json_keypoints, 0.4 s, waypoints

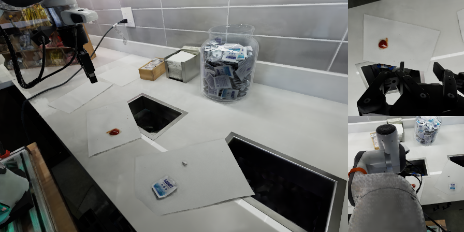R 389 47 173, 0 -2 -100, 17 98 -2, 64. Camera 224 -575 404, 51 61 -61, 71 -70 -11
{"arm": {"points": [389.3, 48.8, 293.4, 381.7, 5.1, 174.2, 396.2, 88.2, 172.7]}}

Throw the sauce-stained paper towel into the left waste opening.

{"arm": {"points": [404.4, 78.7, 240.3, 395.1, 45.0, 120.5, 413.0, 111.3, 120.1]}}
